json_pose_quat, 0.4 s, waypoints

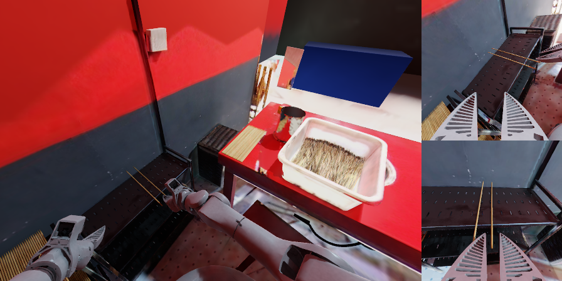R 533 233 -83, 54 55 -64, 76 -65 8, 24. L 306 417 62, 69 25 -68, 4 -95 -31, 54. Base. Camera 55 26 642, 78 0 -63, 0 -100 0
{"right": {"position": [0.533, 0.233, -0.083], "rotation": [0.142, -0.815, -0.396, -0.399], "gripper": 0.024}, "left": {"position": [0.306, 0.417, 0.062], "rotation": [0.154, -0.916, 0.040, -0.368], "gripper": 0.054}, "base": [0.000, 0.000, 0.000]}

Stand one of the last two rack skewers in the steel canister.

{"right": {"position": [0.551, 0.252, -0.128], "rotation": [0.136, -0.813, -0.400, -0.401], "gripper": 0.025}, "left": {"position": [0.307, 0.417, 0.062], "rotation": [0.153, -0.916, 0.040, -0.368], "gripper": 0.055}}
